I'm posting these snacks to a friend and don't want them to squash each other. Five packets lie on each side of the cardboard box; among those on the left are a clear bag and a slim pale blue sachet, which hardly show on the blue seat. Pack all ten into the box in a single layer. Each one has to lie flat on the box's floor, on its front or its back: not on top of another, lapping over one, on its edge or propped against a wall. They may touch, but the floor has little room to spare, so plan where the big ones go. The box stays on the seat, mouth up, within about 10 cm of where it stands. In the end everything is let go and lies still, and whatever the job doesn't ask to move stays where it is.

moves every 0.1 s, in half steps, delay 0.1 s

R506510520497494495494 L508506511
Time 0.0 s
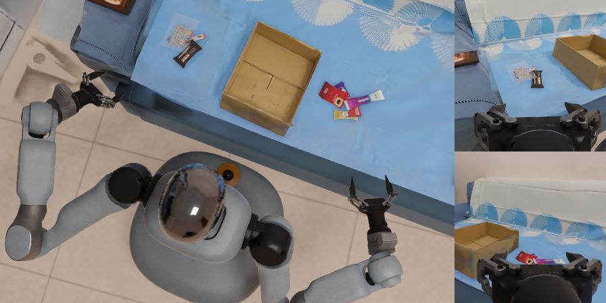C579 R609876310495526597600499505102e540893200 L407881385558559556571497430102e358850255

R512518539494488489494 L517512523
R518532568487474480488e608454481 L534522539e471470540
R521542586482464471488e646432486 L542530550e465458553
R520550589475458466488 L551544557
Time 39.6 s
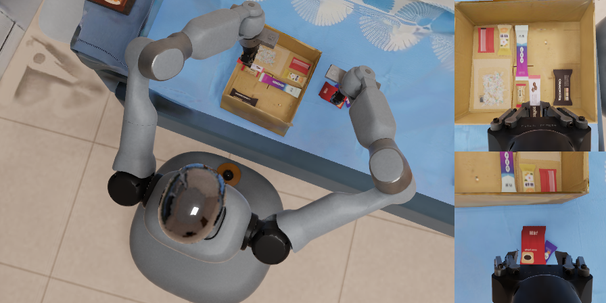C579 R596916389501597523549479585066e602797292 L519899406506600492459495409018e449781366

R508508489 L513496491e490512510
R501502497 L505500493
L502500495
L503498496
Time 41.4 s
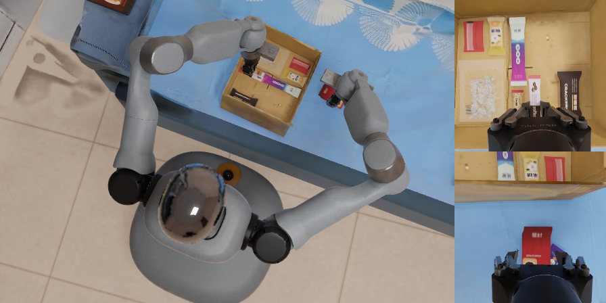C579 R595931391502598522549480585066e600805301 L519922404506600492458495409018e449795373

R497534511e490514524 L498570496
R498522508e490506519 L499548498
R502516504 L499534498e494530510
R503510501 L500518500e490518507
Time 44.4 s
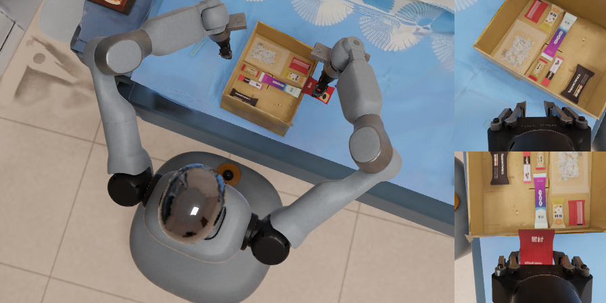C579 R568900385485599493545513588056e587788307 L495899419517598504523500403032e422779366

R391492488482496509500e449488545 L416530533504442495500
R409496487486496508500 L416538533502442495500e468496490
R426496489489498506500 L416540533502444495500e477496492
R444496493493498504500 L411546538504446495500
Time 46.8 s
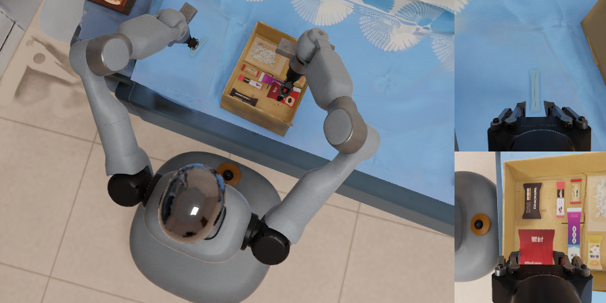C579 R543905381479596482541526588056e576788318 L467919435516596522580500440032e418782367

R488606468 L516556514e550530526
R485602467 L510552515
R488586473 L506542511
R490572476 L510534506
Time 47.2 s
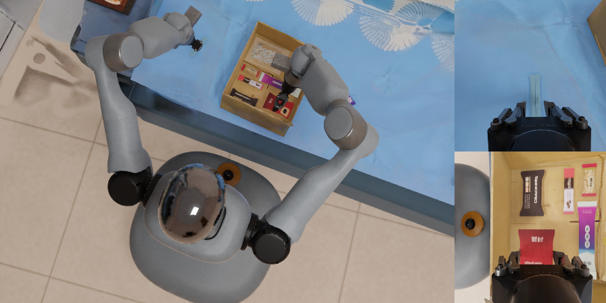C579 R541924376479596481541527587056e578796321 L468929438515596522580501440032e424787371

R494548485 L512522505
R496534488 L511516503
R497518495 L508506502e517502502
R500508496 L509502500e516498500
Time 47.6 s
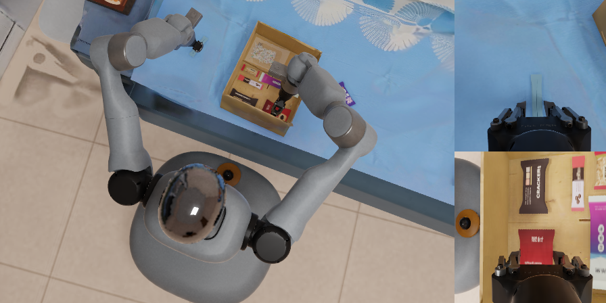C579 R540932374479596480541527587056e579801323 L470932438516596522580501440032e425790373

hold
hold
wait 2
L502504499
R500500500500502500514 L502504499500500500494
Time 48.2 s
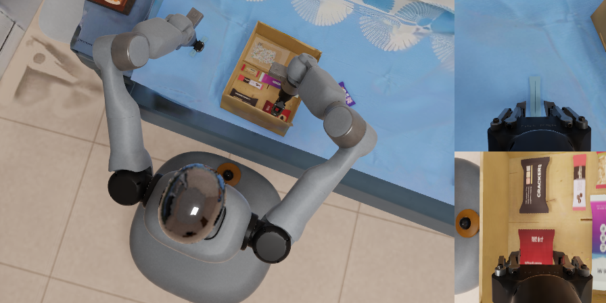C579 R540932374478596480541527587056e579801323 L470932439516596522580501440032e427790373

R500500500500502500510 L502502499500500500494
R500500500500500500507 L501502497500500500488
L501502497500500500488
L501502497498500501488
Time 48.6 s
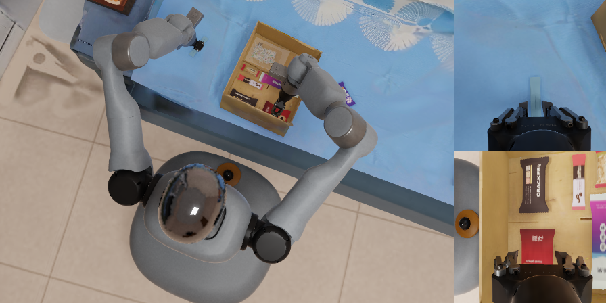C579 R540932374478596480541527587066e579801323 L470932439516596522580501440021e427790373

L501502497498500501489
L501502497500500500490
L501502497500500500491
L501502497500500500494
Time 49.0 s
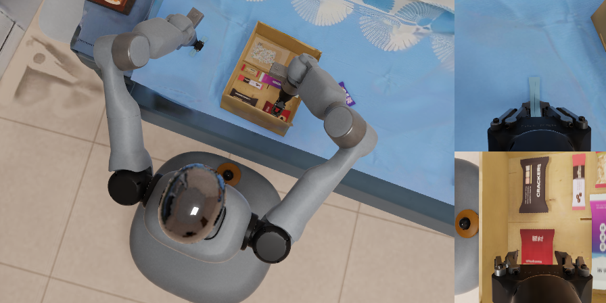C579 R540932374478596480541527587066e579801323 L470932439516596522580501440016e427790373

L501502497500500500494
R501480506 L501480497500500500504
R504460512 L501460497
R510424524 L505420497500512500500
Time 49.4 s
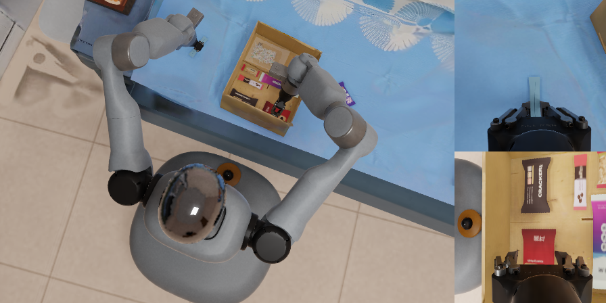C579 R540929374478595479541528587066e579799322 L470929438515596522580501440016e427786371

R513402529 L509396495497524499500
R532388539504502498500 L526386484499538498500e501430454
R548386543504506498500 L541390474500550500500e511434453
R585416541508518494494 L556418457500558500500
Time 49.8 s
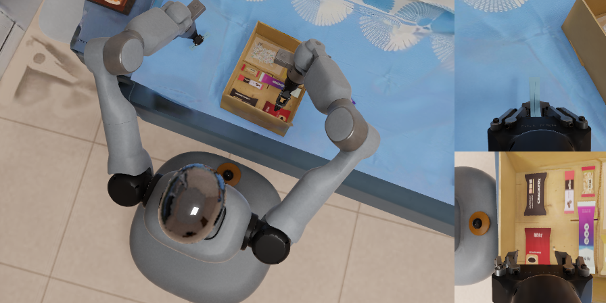C579 R545909379478595479542529586066e579791318 L475909434521597515561499420016e426776365

R614448535512526489494 L566440449500556500500
R631482521513536486488 L576466439497558499500e530480484
R632500518513540486488e526486464 L581476439497560499500
R628516511511542487488e522492473 L575488442498558501500
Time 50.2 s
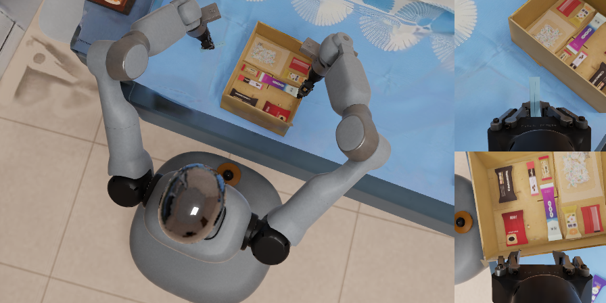C579 R568903385482598493562517576053e584787311 L488901422525597504523498403016e431771361

R631526512511542483493 L578492443497558499500
R628536511512542484500 L585494434497558499500e515518515
R621546510511540487500 L587494433497558499500e510524519
R608550506508532489500e511522503 L594490430496552497500
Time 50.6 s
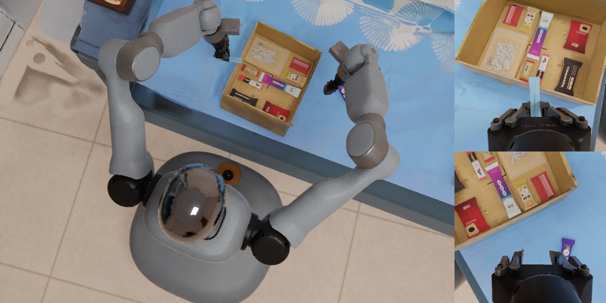C579 R594909388493600505583503556047e588788307 L503900409523597491481496402016e437772361

R596548506507526492500e500520516 L591492436499546498500
R576536503502516492500 L569494450499530498500e514520513
R556526499502512495500 L547496466499518498500e492524520
R526512502 L527496483498508496500
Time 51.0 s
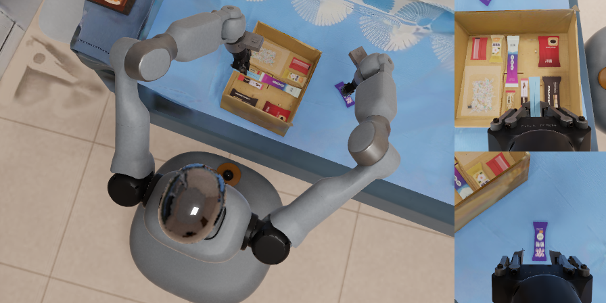C579 R608917390498600509589497545047e589792308 L516899399520597485459495409016e441775363

R511504499e490496510 L514496492
Re488492511 L503496501
R506498499 L503496501
L503496501
